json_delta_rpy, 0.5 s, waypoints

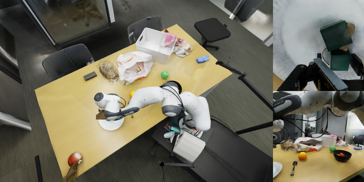R 597 399 24, -3 -1 -100, 78 63 -3, 56. Camera 175 538 1194, 28 -35 -89, -78 -63 0

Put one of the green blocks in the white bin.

{"arm": {"position": {"x": 2.4, "y": 2.3, "z": -2.2}, "rotation": {"roll": 0.7, "pitch": -1.4, "yaw": 0.0}, "grip": 0.00}}
